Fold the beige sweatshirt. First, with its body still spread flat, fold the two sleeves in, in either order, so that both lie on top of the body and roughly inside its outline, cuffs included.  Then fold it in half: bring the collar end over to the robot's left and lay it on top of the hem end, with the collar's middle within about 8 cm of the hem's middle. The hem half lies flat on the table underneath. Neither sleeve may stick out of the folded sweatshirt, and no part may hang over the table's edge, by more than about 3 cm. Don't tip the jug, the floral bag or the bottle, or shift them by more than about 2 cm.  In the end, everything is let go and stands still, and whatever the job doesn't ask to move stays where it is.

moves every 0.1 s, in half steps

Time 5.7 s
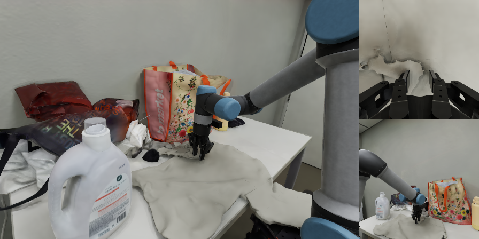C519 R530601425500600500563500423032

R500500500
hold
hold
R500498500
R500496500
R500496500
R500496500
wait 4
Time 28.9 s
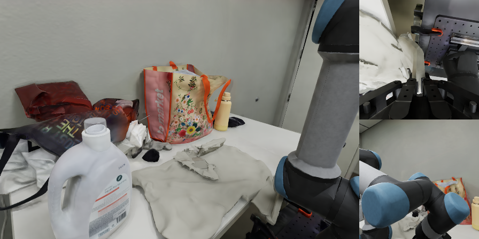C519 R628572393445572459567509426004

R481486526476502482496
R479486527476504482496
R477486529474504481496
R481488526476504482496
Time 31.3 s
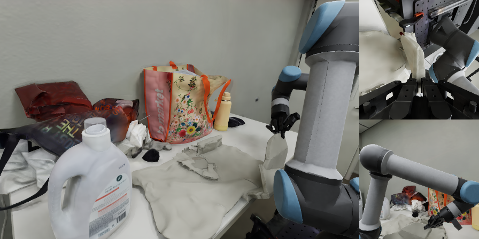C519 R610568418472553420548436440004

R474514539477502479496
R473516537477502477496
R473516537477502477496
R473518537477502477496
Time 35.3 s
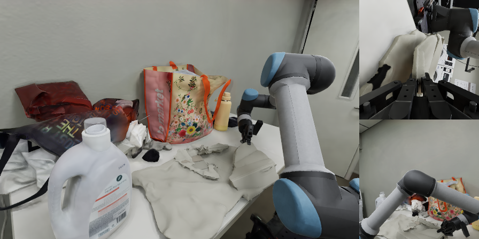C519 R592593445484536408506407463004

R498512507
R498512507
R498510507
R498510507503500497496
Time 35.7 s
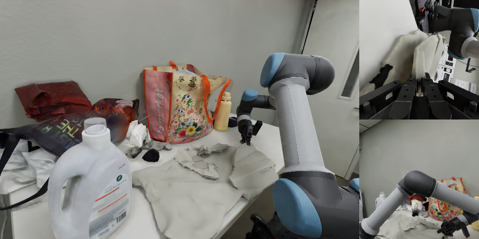C519 R592593445484537408506408462005

R498510507
R496512507
R496512507
R498512507
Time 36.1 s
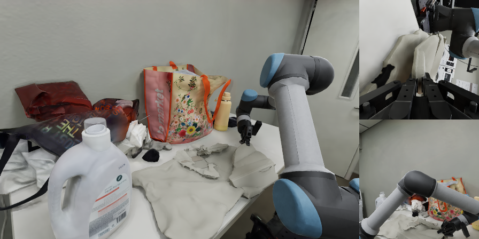C519 R592594445485537408505408462005

R498508507
R499508504
R499506504
R499504504
R499504504
R499504504
R499504504
R499504502
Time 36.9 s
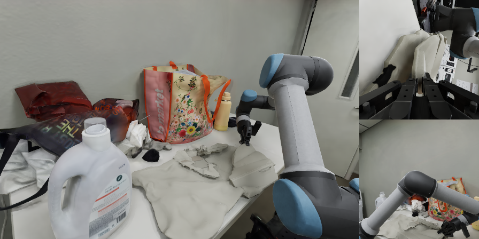C519 R592595446485537409505408462006

R502500514502500499514
R503494524502500499514
R503494524502500499514
R507480540502500499515
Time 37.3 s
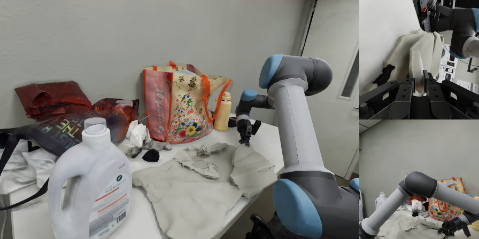C519 R592594448485538409505408461016

R509468552502502499507
R509430552
R509394547
R507406533
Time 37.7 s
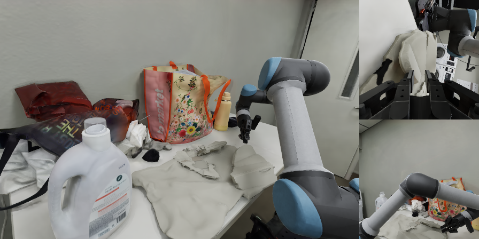C519 R592589453485538409505408460020

R506428521
R505456511
R504476507
R503486503
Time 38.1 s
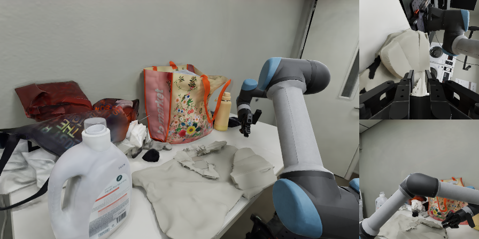C519 R593581455484538409505408461020

R505490503
R502494501
R502496501
hold
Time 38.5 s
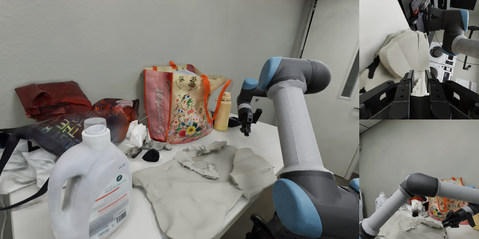C519 R593580456484538409504408460020

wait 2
R498502501502498501500
R494506500510496505500
R488512501522494512500
R480518502536490523500
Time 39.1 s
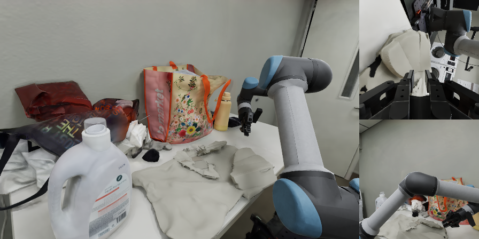C519 R593580456484542411506410457020

R470522504551484531500
R463524509563478538500
R455524511575472543500
R450520514584464547500
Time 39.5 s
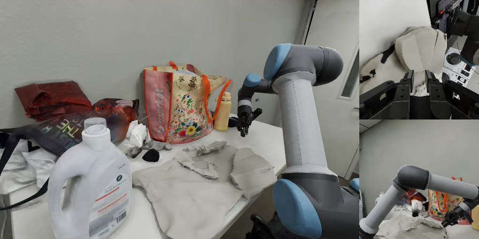C519 R589583457483560422523426437020

R448514515588458548500
R446506515592452544500
R446496513591448543500
R449490510588448537500
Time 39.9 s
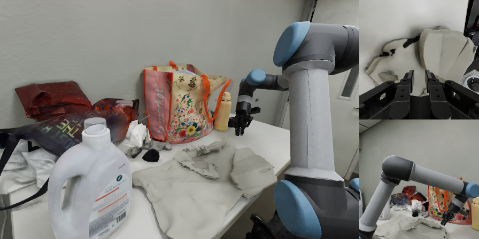C519 R583584459481582447547460421020

R452484507582450531500
R457480504572454525500
R463482500559460518500
R470486498543470513500
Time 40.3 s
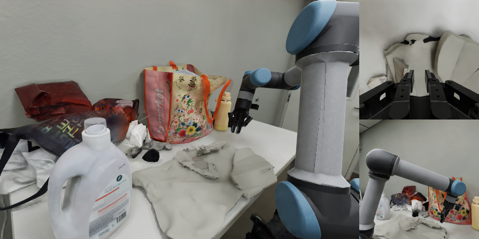C519 R579582460479593469563488423020

R480492497527480509500
R486496496516488506500
R491500496507492502500
R495502495502496501500
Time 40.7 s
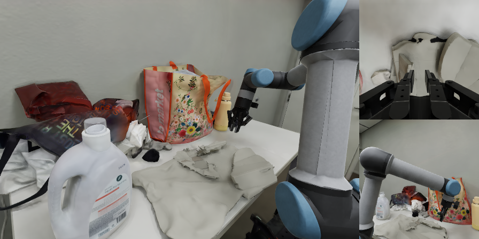C519 R577580461478595478569500428020

R495504497
R497504497
R497504497
hold
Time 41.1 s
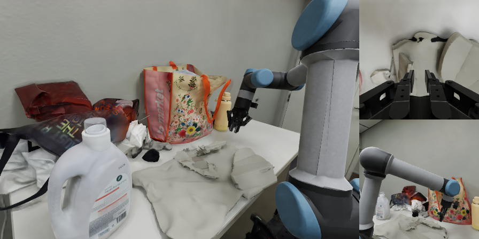C519 R577580460478595478570500429020

hold
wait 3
R502508499497500503500
R504528499484498511500
R507552496468496526500
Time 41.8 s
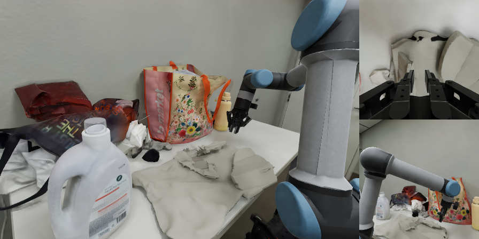C519 R576582460477594476570499429020

R511574495451494541500
R513588496439496555500
R516592499434502567500
R518586505437508570500
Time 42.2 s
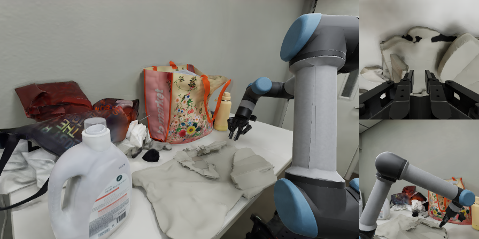C519 R577592459460579455572497431020

R518572512444512566500
R516554514459514551500
R514534513473510535500
R511520509485508521500
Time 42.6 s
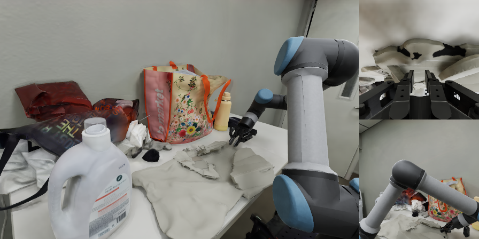C519 R579599459442559444570499428020

R509510508493504510500
R505504505497502505500
R505502505
R504500505
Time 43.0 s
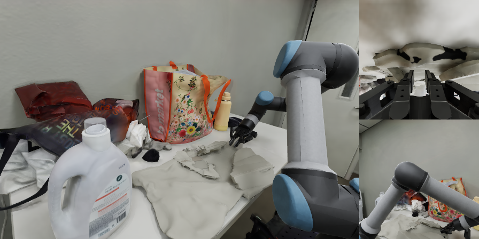C519 R579600460439555443568500427020

R503500503
R503500503
hold
hold
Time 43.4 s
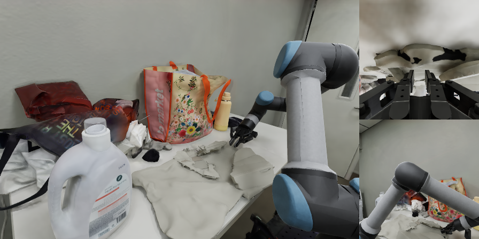C519 R580600460439555443568500427020

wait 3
R499502498
R499504498
R499506498
R499508498
R499510498
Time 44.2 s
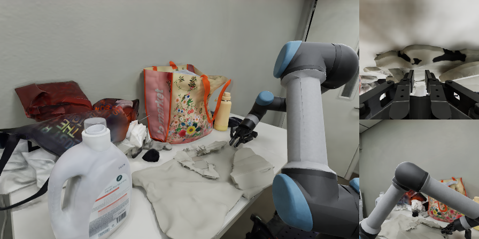C519 R580600460439555443568500427020

R499510496
R499510496
R499510496
R499510496
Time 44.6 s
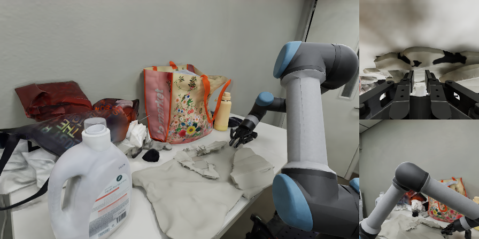C519 R580601460439555443568500427020

R499510496
R499510496
R499510496
R499512496
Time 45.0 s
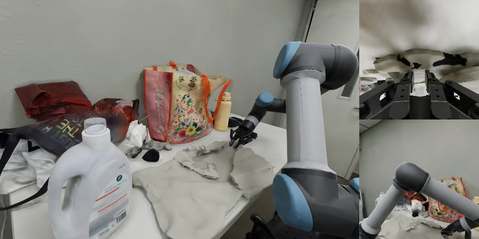C519 R580602460439555443568500427020

R499512496
R497512497
R497510497
R497510497
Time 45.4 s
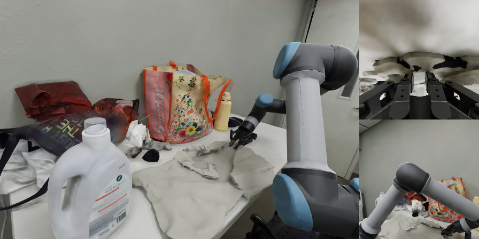C519 R580603460439555443568500427020

R499510496
R499510496
R499510496
R499510498
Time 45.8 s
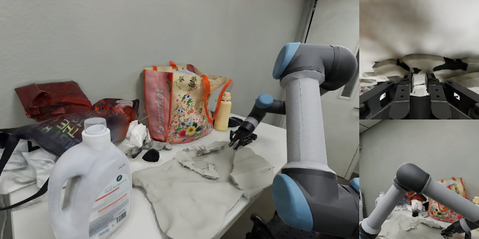C519 R580604460439555443568500427020

R499512498
R499512498
R499510498
R500500500
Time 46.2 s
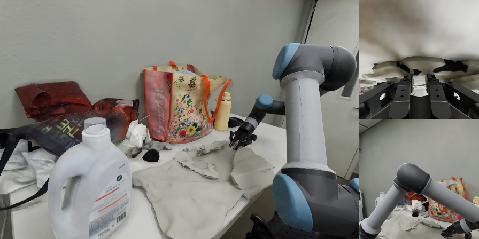C519 R580605460439555443568500427020

R500500500
hold
hold
R500498500
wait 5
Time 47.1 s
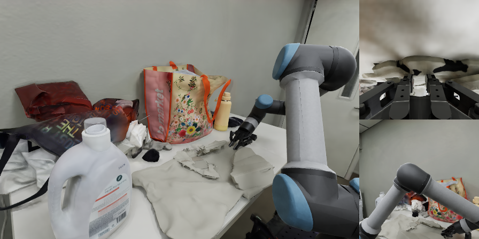C519 R580604460439555443568500427020

R500500500500500500480
R500500500500500500480
R500500500500500500480
hold
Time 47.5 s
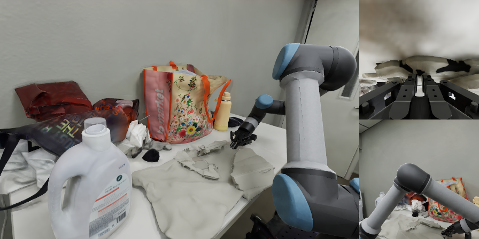C519 R580604460439555443568500427008

R500500500500500500492
R500500500500500500493
R500500500500500500493
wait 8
R528474525503500497493
R557448552507500494493
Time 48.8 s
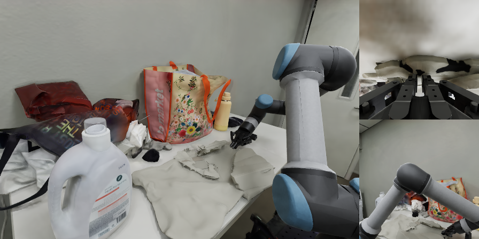C519 R581604461439555443568500427007

R580420575510500491493
R596398589511500488493
R568372564516500483493
R537354533517500480493
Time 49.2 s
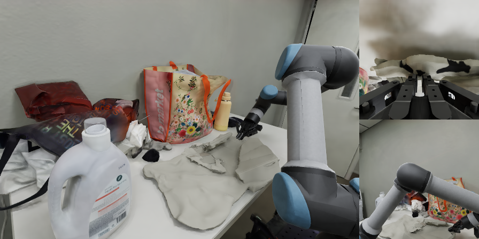C519 R589595469441559445568500427007

R495342495521500477493
R463334467523500477493
R461370465518500482493
R441380448518500482493
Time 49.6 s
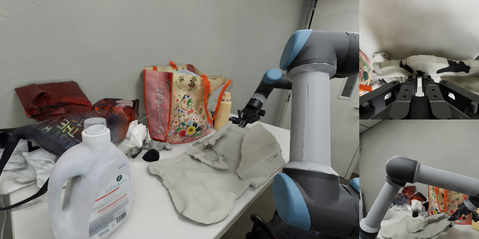C519 R588575468448569451568500427007

R427386435520500482493
R410386420521500479493
R397382409524500476493
R416410426519500480493
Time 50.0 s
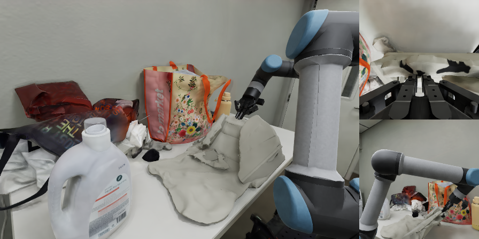C519 R579562460454577457568500427007

R432432438516500485493
R449452452511500488493
R457464460510500491493
R460470463508500491493
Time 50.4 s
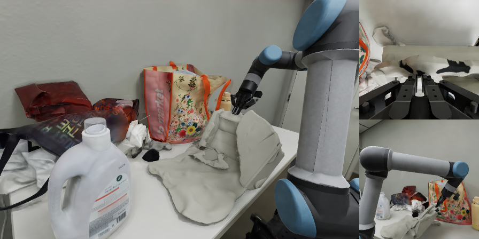C519 R572556454458582461568500427007

R463474465508500491493
R463474467508500491493
R463476467508500491493
R466476468508500491493
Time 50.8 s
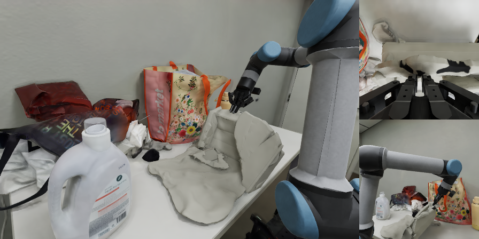C519 R568553451461584463568500427007

R466480468510500491493
R463482467510500491493
R463484467510500491493
R461484465510498491493
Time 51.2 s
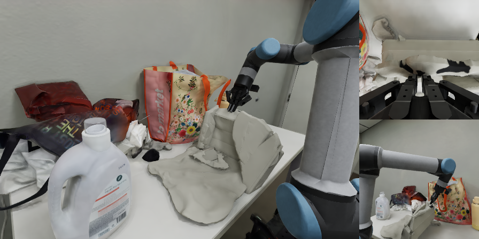C519 R565551448464587466568500426007

R461486465510498491493
R461486465510498491493
R460486463510500491493
R463486465510500491493
